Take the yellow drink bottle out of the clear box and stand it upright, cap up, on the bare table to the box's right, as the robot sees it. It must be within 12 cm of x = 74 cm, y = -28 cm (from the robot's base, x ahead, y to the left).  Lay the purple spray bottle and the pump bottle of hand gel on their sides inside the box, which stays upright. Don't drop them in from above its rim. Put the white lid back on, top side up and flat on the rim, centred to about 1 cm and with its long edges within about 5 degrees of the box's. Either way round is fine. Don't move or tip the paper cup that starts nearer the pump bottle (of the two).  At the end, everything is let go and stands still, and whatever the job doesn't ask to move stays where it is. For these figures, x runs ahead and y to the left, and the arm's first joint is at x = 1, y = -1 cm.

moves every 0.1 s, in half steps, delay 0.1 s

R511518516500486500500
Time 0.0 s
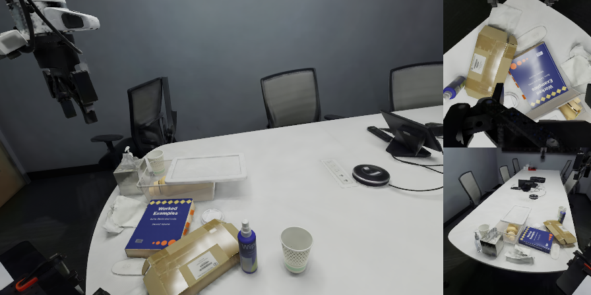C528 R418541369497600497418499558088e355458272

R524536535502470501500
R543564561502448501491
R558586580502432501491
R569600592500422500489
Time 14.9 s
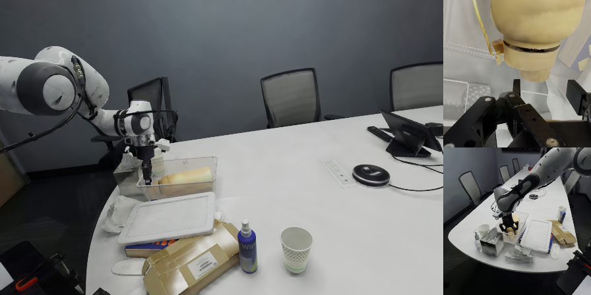C528 R404645455493597476527479406055e394517371

R500500500
R498490506
R499492504
hold
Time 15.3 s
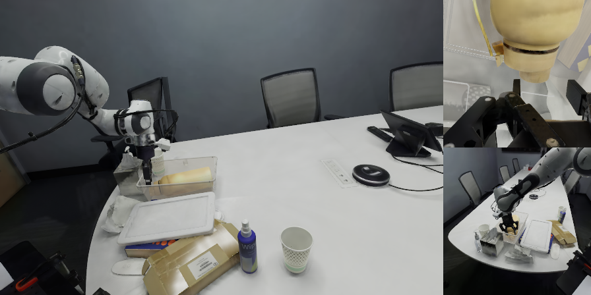C528 R404645455493597476527479406055e394517371

hold
R499506497
R499506497
R501510504499506504491
R503514511499512510491
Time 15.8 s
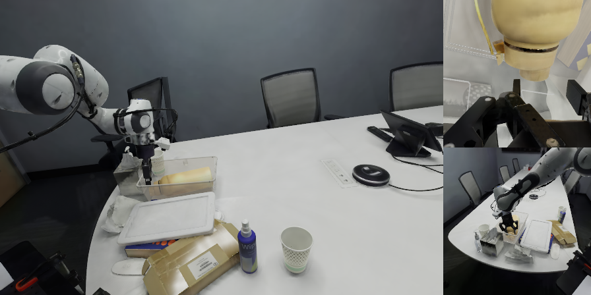C528 R404644455493597476527478406053e394517371

R503522511499510508494
R504530512501508503500
R503538509503504497500
R500540506504502493500
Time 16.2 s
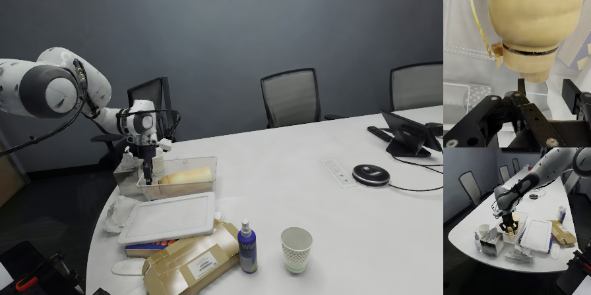C528 R404645455490596475525478406046e395518371

R503538509505502491500
R507538511506502487500
R515534511506502487500
R517530512506502487500
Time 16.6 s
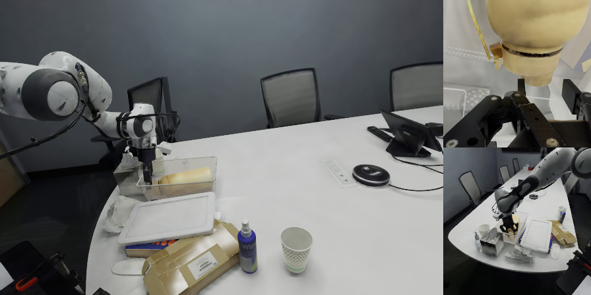C528 R403648454490596475525478406046e394520371

R515532511506502487500
R516534509506502487500
R514538509506502489500
R513540506506502489500
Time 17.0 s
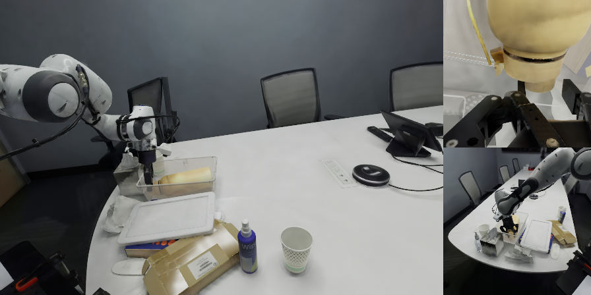C528 R404651454492597475525478406046e394521371

R513542506505502491500
R511542504505502491500
R511536506505502491500
R511536506505502491500
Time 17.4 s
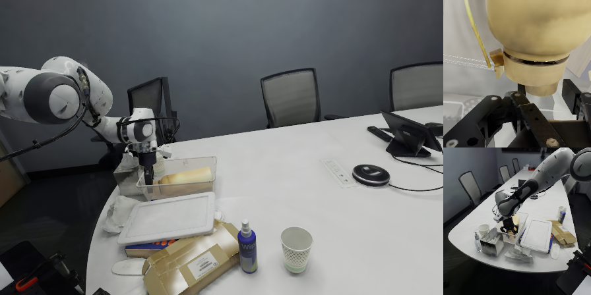C528 R404652454492597476525478406046e394522372

R511534506505502491500
R511534506505502491500
R511534506505502491500
R511534504505500491500
R511534504504500493500
R511534504504500493500
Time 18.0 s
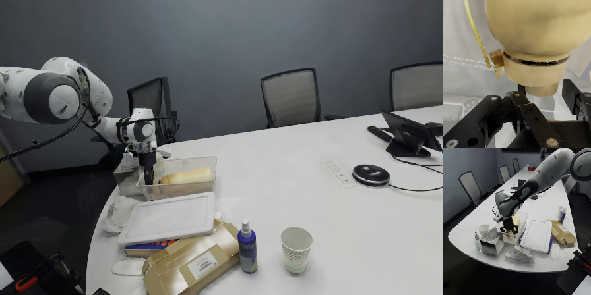C528 R404653454493597476525478406046e394522372

R511534504504500493500
R511532504504500493500
R511532504504500493500
R511532504504500493500
R511532504504500493500
R503522503503500497500
R497512501500500500500
R497512501500500500460
R497512501500500500460
R497512501500500500460
R498512499500500500461
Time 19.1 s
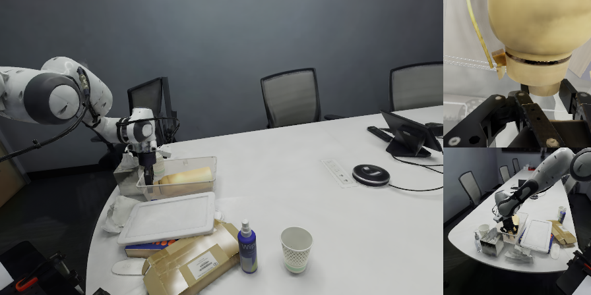C528 R404653454493597476525478406039e394522372

R498510499500500500461
R498510499500500500461
R499504502
R500496506502502501490
R501492515504508501490
R503488524508512503490
R503488537512518502490
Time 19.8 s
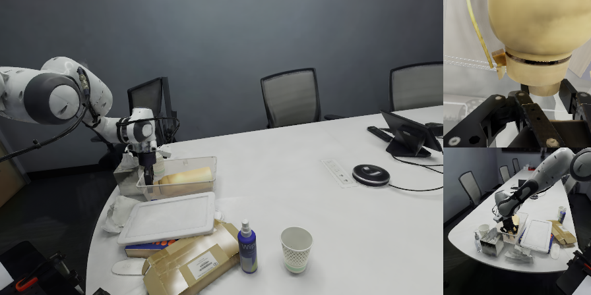C528 R404653454493597476524478405039e394522372

R503488549518522504490
R501488559520526504490
R502490564522528503490
R502496564522526503490
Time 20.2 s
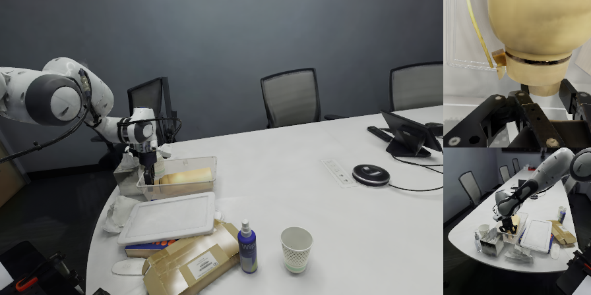C528 R404653458491598481516482403039e394523372

R501500561520524502490
R501506553518520502490
R499512548516516503490
R500512538514510502490
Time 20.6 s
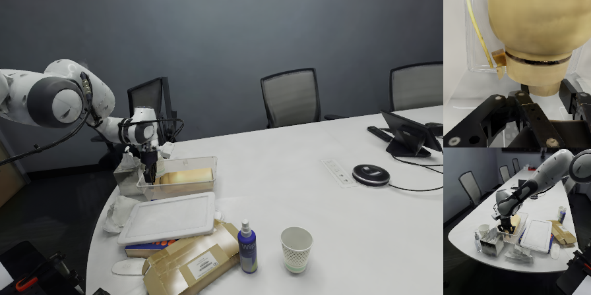C528 R403653463489599487507488401039e395524372

R501510534512508502490
R501510530512506502515
R501510528511504504515
R502510526509504503515
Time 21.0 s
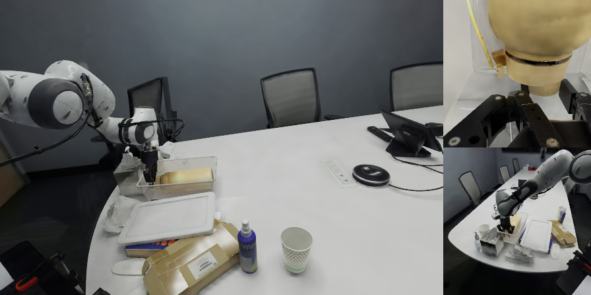C528 R403653464489599489504490401042e395525372

R501508522508504503509
R501496515506502502500
R503484511
R502484507
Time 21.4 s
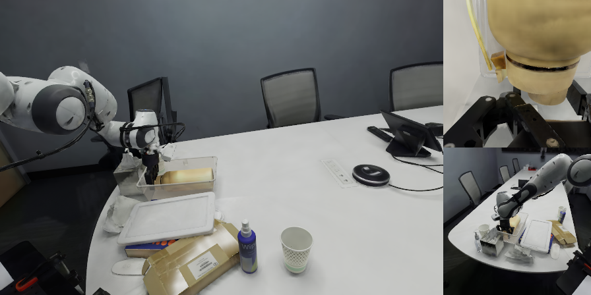C528 R403656467488599493503493400054e395527372

R500486500
R499490496
R500492494
R501492492
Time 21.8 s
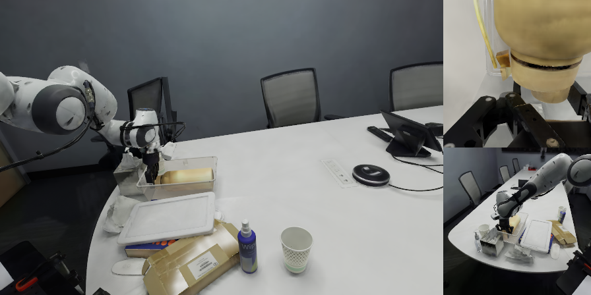C528 R403656468488599494503495400054e395527372

R501492492
R501492492
R501494492
R499496489
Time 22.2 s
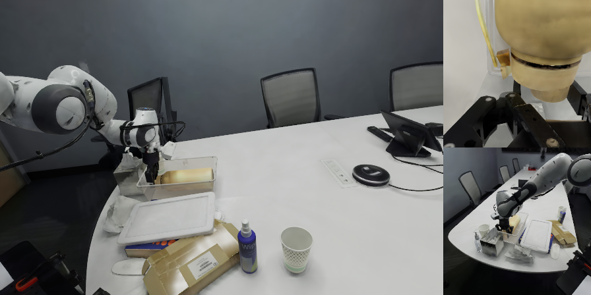C528 R403655469488599495503495400054e395527372

R499498489
R499500491
R498500493
R497502495
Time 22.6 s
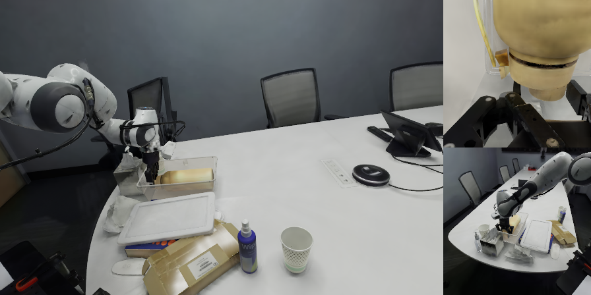C528 R404654468488599494503494400054e395526372

hold
hold
hold
hold
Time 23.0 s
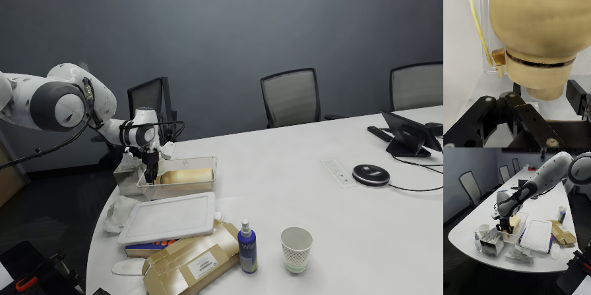C528 R403655467488599493503494400054e395526372

hold
R502504501502504494500
R502508501504508489500
R504512501504508487500
R506514502505508485500
R505510504506506487500
R506508506506506489500
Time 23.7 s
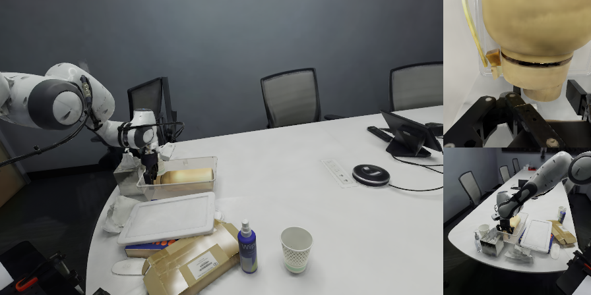C528 R403656466490599494501494400054e394525372

R506504506505504491460
R506502506505504491460
R506502508505502491460
R506506506504502493460
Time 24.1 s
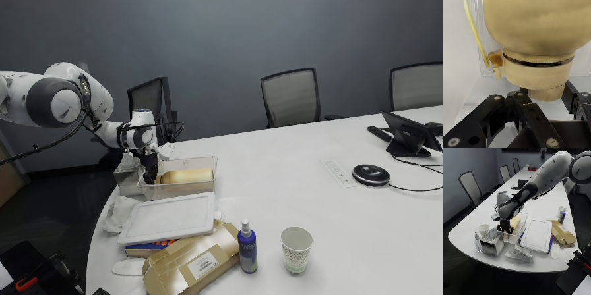C528 R403656466491599494500494400041e393524372

R505506504503502492460
R505504504502502494460
R505482504503500499490
R503458503
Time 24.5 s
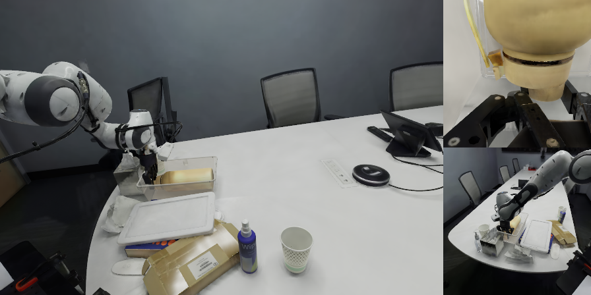C528 R403656467494600495499495400040e393523372

R501420503502500507490
R497384503503500511490
R497356503504500514490
R492342497501500517490
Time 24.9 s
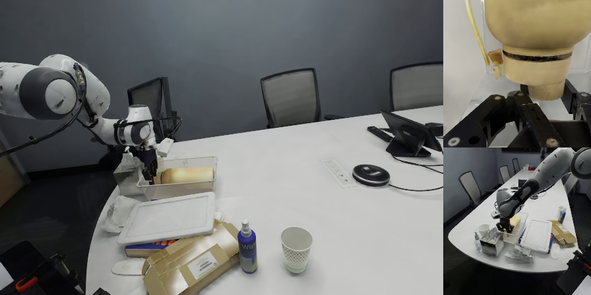C528 R404649468494600498498497400040e393518371

R497338491499498521490
R500338487498496525490
R513340487499496527490
R523340487499494527490
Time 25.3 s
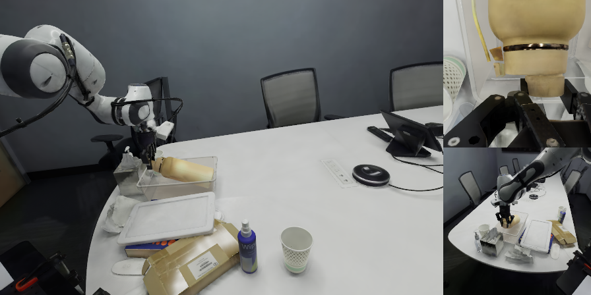C528 R407628468489599499496499400040e397505366

R533338490501498528490
R536336493503500530490
R539332498506508534490
R540328505507516536490
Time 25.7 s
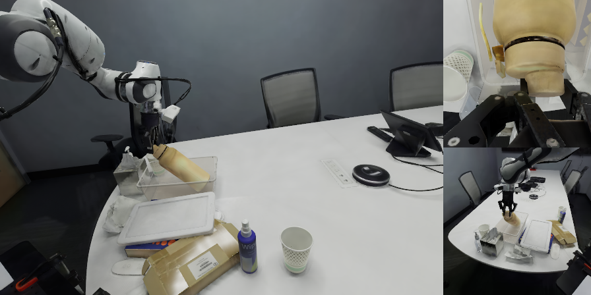C528 R414608466480598500493498400041e401497359

R543324510511526537490
R542320512512534540490
R547324509513542538490
R552330502513546538490
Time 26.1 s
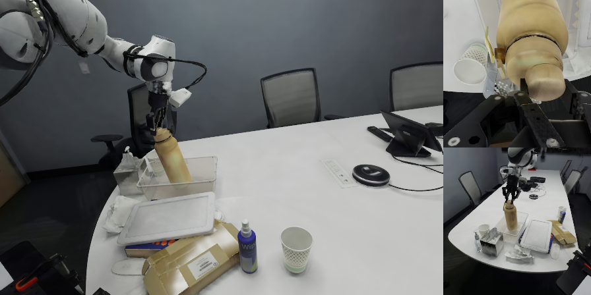C528 R423588466467594508477500403040e406490353

R566352486511548531490
R577374471510548528490
R592406450508548521490
R604428435508548515490
